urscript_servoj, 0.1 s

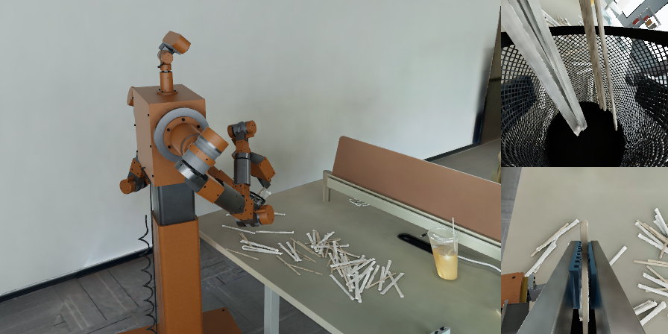R joints 136 -114 -133 -97 0 117 31, 379 73 181, 52 17 -83, 31 -95 0, 5. L joints -72 -77 140 -137 -10 51 -27, 311 56 113, 42 -81 -41, -51 -58 63, 88. Torso joints 140. Base. Camera -349 -1537 895, 36 87 -34, 92 -38 0
servoj([2.3790, -1.9893, -2.3127, -1.6957, -0.0086, 2.0369, 0.5490]) # right
rq_move(242) # right
servoj([-1.2553, -1.3411, 2.4424, -2.3965, -0.1799, 0.8972, -0.4765]) # left
rq_move(1) # left
set_torso([0.140])
set_base([0.000, 0.000, 0.0000])

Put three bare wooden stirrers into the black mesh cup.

servoj([2.3560, -1.9765, -2.3308, -1.7217, -0.0133, 2.0363, 0.5568]) # right
rq_move(255) # right
rq_move(40) # left
